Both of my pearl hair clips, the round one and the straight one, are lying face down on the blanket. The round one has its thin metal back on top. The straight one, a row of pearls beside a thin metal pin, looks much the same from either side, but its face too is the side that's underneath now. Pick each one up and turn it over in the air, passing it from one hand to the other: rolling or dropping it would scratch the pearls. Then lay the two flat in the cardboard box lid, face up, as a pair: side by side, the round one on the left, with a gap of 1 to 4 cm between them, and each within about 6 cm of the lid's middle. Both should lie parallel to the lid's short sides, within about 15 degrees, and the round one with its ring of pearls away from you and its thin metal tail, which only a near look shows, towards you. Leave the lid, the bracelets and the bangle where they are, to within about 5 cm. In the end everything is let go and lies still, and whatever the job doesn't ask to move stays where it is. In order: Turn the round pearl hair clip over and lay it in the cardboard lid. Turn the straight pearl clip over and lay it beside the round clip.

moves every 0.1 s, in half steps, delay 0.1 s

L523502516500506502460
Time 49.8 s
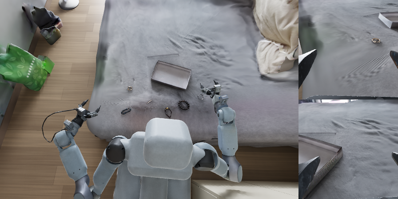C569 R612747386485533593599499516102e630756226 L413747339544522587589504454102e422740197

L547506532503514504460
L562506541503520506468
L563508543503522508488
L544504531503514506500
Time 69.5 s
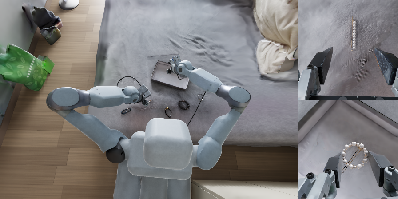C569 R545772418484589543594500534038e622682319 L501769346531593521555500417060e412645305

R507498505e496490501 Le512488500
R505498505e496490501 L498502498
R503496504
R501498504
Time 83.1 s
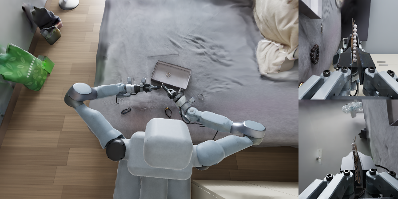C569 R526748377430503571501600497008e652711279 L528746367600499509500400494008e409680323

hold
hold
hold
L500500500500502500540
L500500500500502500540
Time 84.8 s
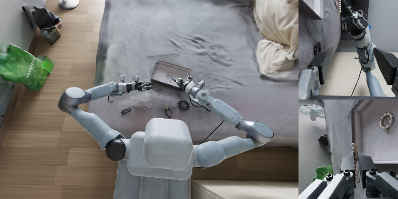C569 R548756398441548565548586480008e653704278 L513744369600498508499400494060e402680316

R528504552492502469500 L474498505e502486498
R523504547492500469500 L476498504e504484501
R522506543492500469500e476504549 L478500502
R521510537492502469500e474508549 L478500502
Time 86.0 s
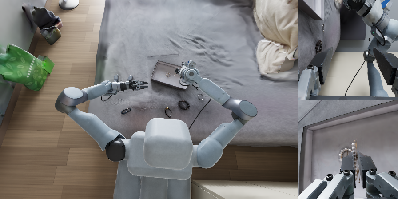C569 R559766412490586550589530467008e635700308 L504742370600498509499400493060e401676315

R503504514495500483500 L496502501e512488510
R506504511495500485500 L498504500
R512508508494502481500
R499510506494500481500e465494531
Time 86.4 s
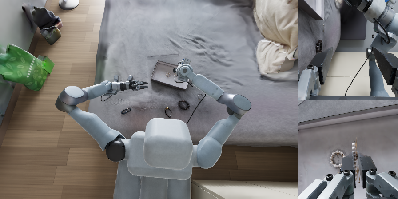C569 R560768414502589546593515466008e628698316 L504742370600499508499400494060e402675315

R503510506494502479500
R505510505492502479500
R503508506492500481500
R505504507498500488500
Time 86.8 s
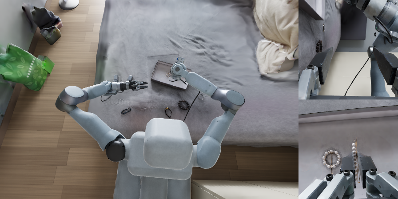C569 R561770414515590541594500466008e621697321 L504742370600499509499400494060e403675315

R501500504e493486505
R502498502e498488500
R500496502
R498500502
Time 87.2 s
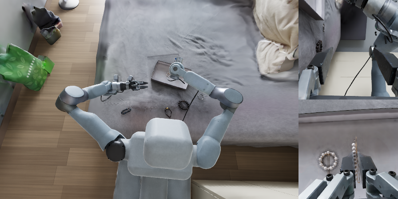C569 R561771414517589541594498466007e619696322 L504742370600499509499400494060e403675316

hold
hold
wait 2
R500512502
R500524500
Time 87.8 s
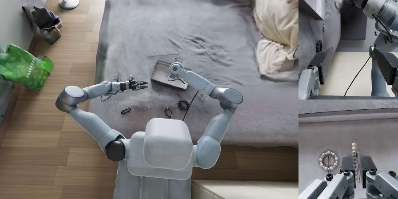C569 R561771415517589542594498466007e619696322 L504742370600499509499400494060e403675316

R502532498
R502532498
R500530500e496496503
R500528498e496492503
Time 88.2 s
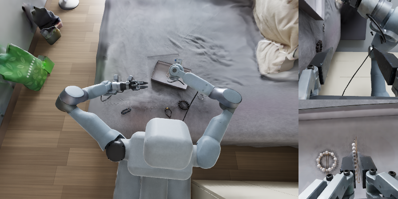C569 R561776415517589542594498466007e619697322 L504742370600499509499400494060e403675316

R502522500
R502520500
R502522500
R502524498
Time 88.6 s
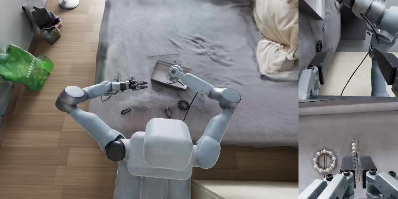C569 R561781415517589542594498466007e618697323 L504742370600499509499400494060e403675316

R502514498
R500512498
R500514500e496492503
R500516500e496492503
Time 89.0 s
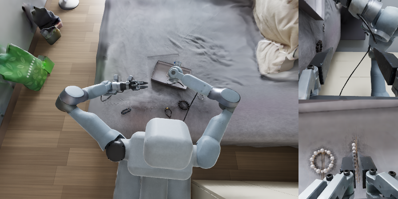C569 R561784415517589542594498466007e618698323 L504742370600499509499400494060e403675316

R502514500502502498500
R502514500
R499514496
R500508498
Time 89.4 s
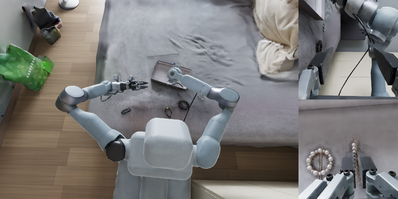C569 R561786415518589542594498465007e617698323 L504742370600499509499400494060e403675316

hold
hold
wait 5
R500500500500498500512
R500498500500498500512
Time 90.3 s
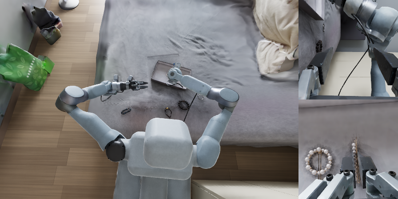C569 R561786415518589542594498465009e617698323 L504742370600499509499400494060e403675316

R502494498500500500509
R502492498
R502466500
R502442500
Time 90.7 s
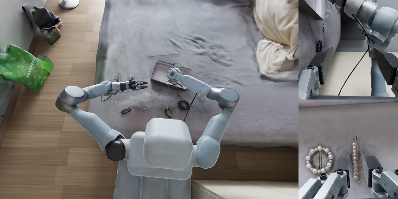C569 R561785414518589541594497465018e618696323 L504742370600499509499400494060e403675316

R498426500
R498430498
R497432496
R499430496
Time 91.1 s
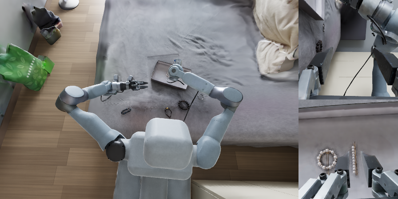C569 R561771413518589542594497465018e619691323 L504742370600499509499400494060e403675316

R497430494
R497430494
R497456496
R500480502
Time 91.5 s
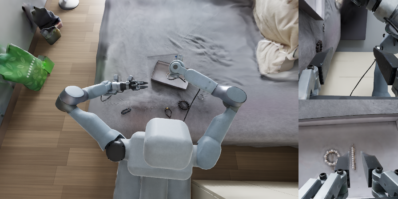C569 R560760412518589542594498465018e619687322 L504742370600499509499400494060e403675316

hold
hold
hold
hold
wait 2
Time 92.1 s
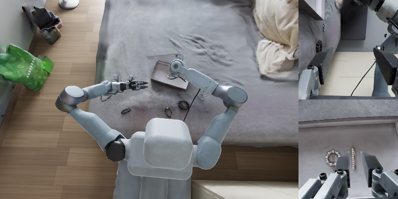C569 R560760412518589542594498465018e619686322 L504742370600499509499400494060e403675316

hold
hold
hold
hold
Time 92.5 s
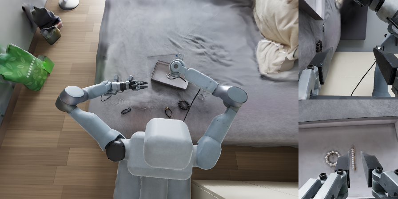C569 R560759412518589542594498465018e619686322 L504742370600499509499400494060e403675316

hold
hold
hold
hold
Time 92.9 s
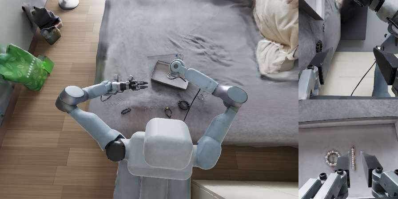C569 R560759412518589542594498465018e619686322 L504742370600499509499400494060e403675316

hold
hold
hold
hold
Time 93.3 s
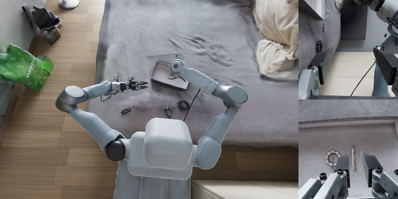C569 R560759412518589542594498465018e619686322 L504742370600499509499400494060e403675316

done
